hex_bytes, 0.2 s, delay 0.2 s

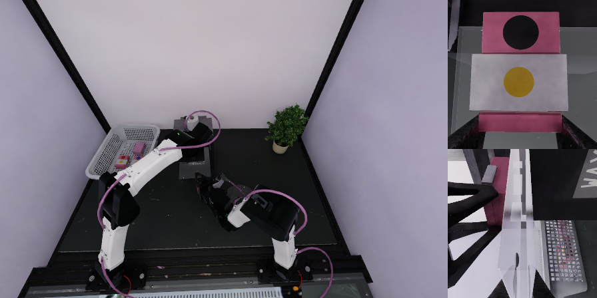R -96 698 451, -54 0 84, 0 100 0, 8. L -125 662 524, -11 85 51, 99 5 14, 46. Camera 847, 2 76 65, 100 -2 0

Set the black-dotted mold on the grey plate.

800800800800800800FFF8008008007F87FD7FE9EF
